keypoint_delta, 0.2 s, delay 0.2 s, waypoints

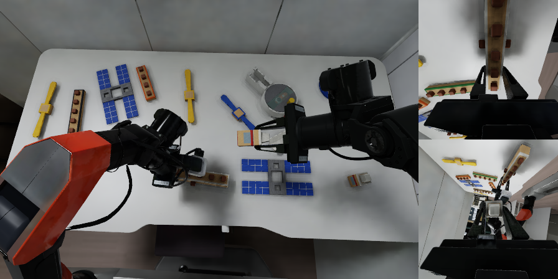R 105 459 158, -73 67 14, 2 22 -97, 31. L -89 651 122, 23 97 -7, -14 -3 -99, 31. Camera 690, 0 95 32, 100 0 0

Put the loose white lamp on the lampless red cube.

R499500499502508471500494531 L460442578512501541500498480
